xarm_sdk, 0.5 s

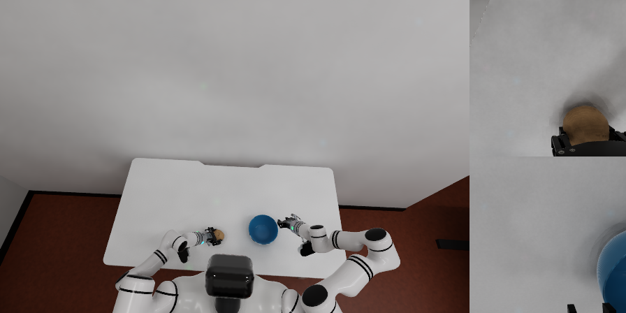R 350 -234 117, 42 22 -88, -36 93 6, 34. L 279 88 26, 28 -41 -87, 83 56 0, 51. Camera 9 -13 1320, 49 3 -87, 6 -100 0
right.set_servo_cartesian([349.7, -233.9, 117.2, 176.1, 27.8, -160.8])
right.set_gripper_position(467)
left.set_servo_cartesian([278.7, 88.1, 26.1, 179.8, 30.1, 123.7])
left.set_gripper_position(706)

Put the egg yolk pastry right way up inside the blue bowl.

right.set_servo_cartesian([349.9, -234.0, 117.2, 176.1, 27.8, -160.8])
left.set_servo_cartesian([281.1, 71.2, 87.4, 180.0, 30.8, 121.5])
left.set_gripper_position(552)
